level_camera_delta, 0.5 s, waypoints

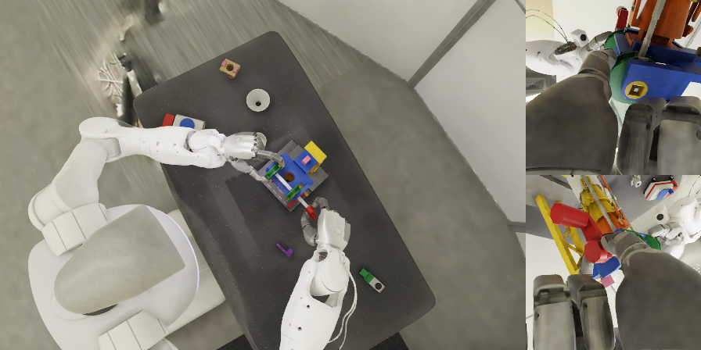R 129 1044 66, -32 86 40, -73 4 -68, 19, tips -46 -84 193, -43 -109 193, -23 -77 97, -4 -81 91, 15 -88 82. L 26 1048 178, 78 29 -55, 60 -57 56, 55, tips -50 67 200, -49 135 199, -21 75 100, -1 76 94, 18 83 84. Camera 1322, 0 99 16, 100 0 0

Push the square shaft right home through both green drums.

R494499506500500500481i500500500 L500500500500500500458t500500500
